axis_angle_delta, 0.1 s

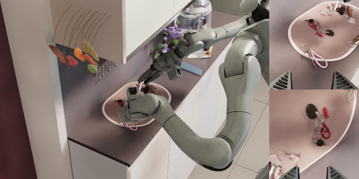R 524 -102 124, 63 27 -73, 28 79 54, 39. L 404 219 183, 43 -53 -73, -78 -62 -1, 61. Camera -296 1349 1327, 41 -68 -60, -86 -51 0

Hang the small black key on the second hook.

right position: 3.0 2.2 -1.9; rotation: -0.56 -0.13 0.82 19.6; gripper: 3.8
left position: 0.0 -0.1 0.1; rotation: -0.73 0.40 -0.55 0.2; gripper: 6.0
